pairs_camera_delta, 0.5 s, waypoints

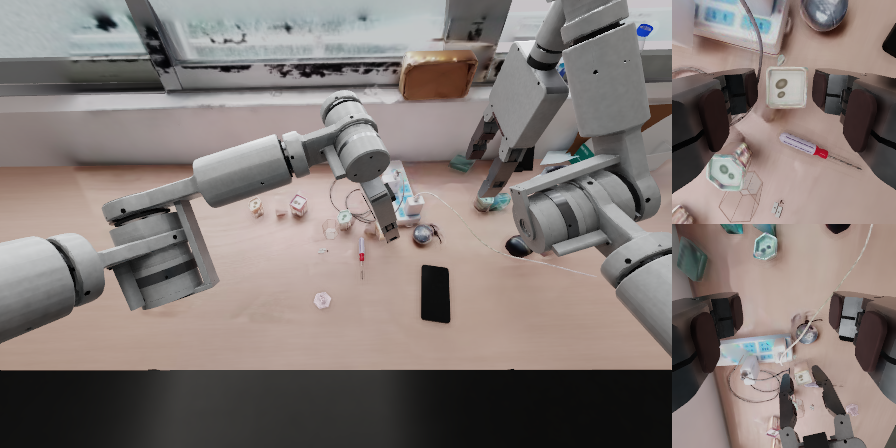R 350 -122 775, 2 53 85, 0 85 -53, 101. L 136 6 880, 28 40 87, 34 81 -48, 72. Base. Head 0 58. Camera 794, 0 -53 -85

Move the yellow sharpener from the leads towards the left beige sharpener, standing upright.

R: position x=+0 y=+0 z=+0 | L: position x=-3 y=+2 z=+8 rotation rx=+0.3 ry=-0.1 rz=+0.1 grip=+1 | base forward=+0 left=+0 turn_left=+0.0
